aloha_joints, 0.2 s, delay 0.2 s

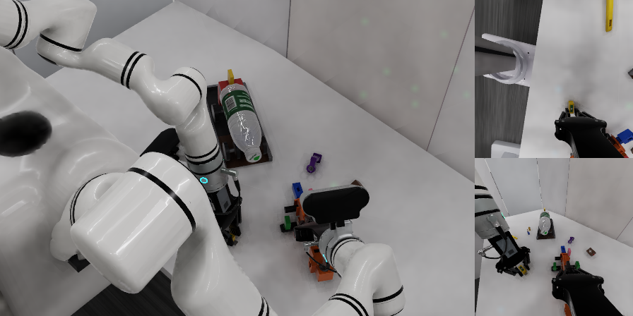R joints 9 102 -100 -68 -92 -51 101, 385 -147 61, 43 63 -64, 82 -57 0, 9. L joints -59 -117 138 69 128 65 6, 284 -44 18, 6 -25 -97, 97 24 0, 14. Camera -194 -531 1012, 47 46 -75, 70 -71 0
[-1.025, -2.042, 2.408, 1.199, 2.235, 1.130, 0.097, 0.22, 0.165, 1.782, -1.747, -1.191, -1.604, -0.892, 1.762, 0.15]

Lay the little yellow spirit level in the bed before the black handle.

[-1.023, -2.043, 2.409, 1.201, 2.237, 1.125, 0.103, 0.00, 0.166, 1.782, -1.748, -1.191, -1.605, -0.891, 1.763, 0.00]
